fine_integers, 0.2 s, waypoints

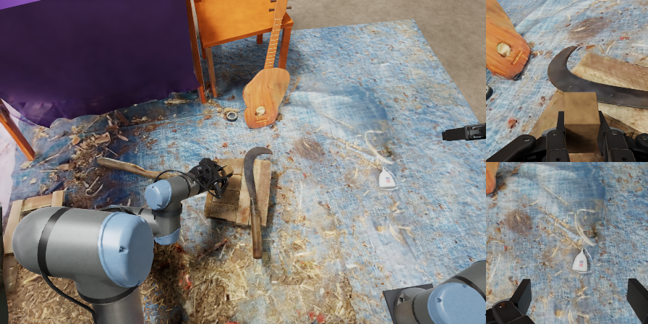R 374 -532 485, 49 0 -87, -1 -100 0, 87. L 524 56 157, 47 -66 -58, -88 -38 -28, 28. Camera 2 71 1135, 49 -7 -87, -14 -99 0
37388,-53215,48541,30360,-211,8018,8740,52398,5631,15703,20485,-15654,12600,2837

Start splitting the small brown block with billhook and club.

37388,-53214,48543,30361,-211,8019,8741,52302,5708,14656,20379,-12304,12760,6
